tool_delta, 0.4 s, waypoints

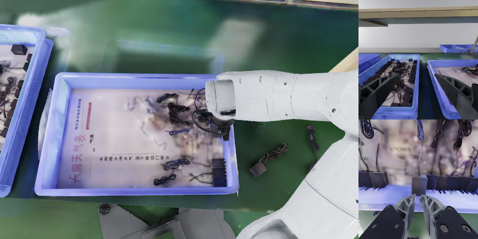R 191 777 271, 17 99 2, -5 -1 100, 15. L -515 607 36, 1 25 97, 100 2 -1, 79. Camera 868, 5 93 35, 100 -5 0

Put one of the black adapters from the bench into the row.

R499498537501499499485
